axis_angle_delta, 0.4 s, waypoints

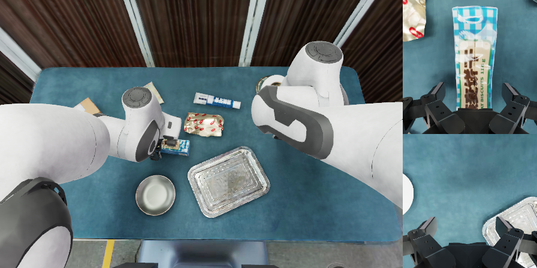R 522 -250 141, 0 0 -100, -99 14 0, 85. L 489 138 24, 0 0 -100, -99 13 0, 85. Camera 195 -28 834, 38 2 -92, 2 -100 -2

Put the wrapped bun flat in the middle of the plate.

right position: 0.1 0.0 0.0; gripper: 8.5
left position: 0.4 -0.9 4.8; rotation: -0.69 0.01 -0.73 0.2; gripper: 8.5
